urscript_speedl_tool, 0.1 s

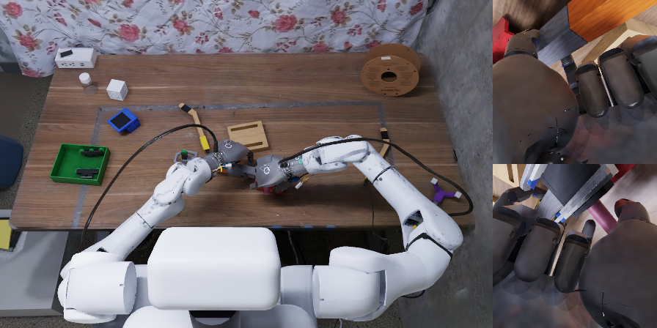R 64 1179 589, 3 96 27, 96 4 -26, 31, tips -55 -142 235, -51 -182 235, -23 -145 131, -4 -146 130, 13 -153 123. L 2 1205 660, 25 97 -5, 20 0 98, 26, tips -59 155 217, -60 191 217, -29 158 121, -10 158 117, 5 162 110. Camera 1252, 0 87 50, 100 0 0

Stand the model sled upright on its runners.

speedl(in_tool([-0.001, 0.006, -0.089, 0.00, 0.00, 0.00]), a=5) # right
rq_move(163) # right
set_thumb([0.000, 0.000, 0.000]) # right
set_index([0.000, 0.000, 0.000]) # right
set_middle([0.000, 0.000, 0.000]) # right
set_ring([0.000, 0.000, 0.000]) # right
set_little([0.000, 0.000, 0.000]) # right
speedl(in_tool([0.000, 0.000, 0.000, 0.00, 0.00, 0.00]), a=5) # left
rq_move(255) # left
set_thumb([0.000, 0.000, 0.000]) # left
set_index([0.000, 0.000, 0.000]) # left
set_middle([0.000, 0.000, 0.000]) # left
set_ring([0.000, 0.000, 0.000]) # left
set_little([0.000, 0.000, 0.000]) # left
